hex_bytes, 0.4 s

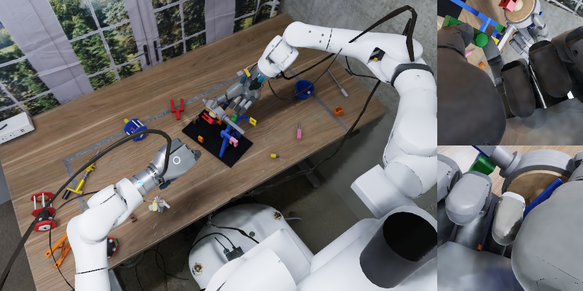R 3 873 629, -65 35 -68, -23 -94 -27, 77, tips -69 -111 238, -70 -206 237, -24 -130 145, -1 -129 144, 15 -132 138. L -87 828 428, 1 80 60, 57 -50 65, 12, tips -51 158 218, -52 178 219, -26 152 124, -7 162 127, 13 158 114. Camera 1093, 0 87 50, 100 0 0

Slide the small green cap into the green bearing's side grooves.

80B83E7E17D981F7EDA04800800800800800800800800800800800800800800800800800800800800800FFF800800800800800800800800800800800800800800800
